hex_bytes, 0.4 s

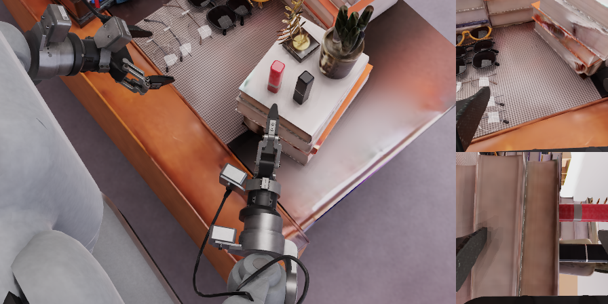R 78 901 417, 14 1 99, 1 -100 1, 100. L -115 887 529, 74 59 32, 42 -4 -91, 100. Camera 1055, 0 93 36, 100 0 0

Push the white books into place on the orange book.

7E3815850800800800006800800800800800800000
